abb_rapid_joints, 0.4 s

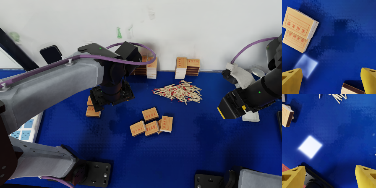R joints -10 81 61 -77 -18 -40, 208 -217 126, -6 32 -95, 48 -82 -31, 61. L joints -29 85 56 -61 -12 -58, 224 146 83, 9 19 -98, 50 -86 -12, 73. Camera -12 -13 619, 45 11 -89, 11 -99 -7
T_ROB_R: MoveAbsJ [-10.0,81.3,61.2,-76.8,-17.6,-40.4], vmax, fine, tool0;
T_ROB_R: g_MoveTo 61.0;
T_ROB_L: MoveAbsJ [-28.8,85.0,55.7,-61.3,-12.0,-58.3], vmax, fine, tool0;
T_ROB_L: g_MoveTo 72.8;

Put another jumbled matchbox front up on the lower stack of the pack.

T_ROB_R: MoveAbsJ [-26.6,82.0,63.5,-86.3,-26.4,-59.2], vmax, fine, tool0;
T_ROB_R: g_MoveTo 61.7;
T_ROB_L: MoveAbsJ [-39.9,81.7,54.7,-53.9,-0.4,-5.3], vmax, fine, tool0;
T_ROB_L: g_MoveTo 72.3;
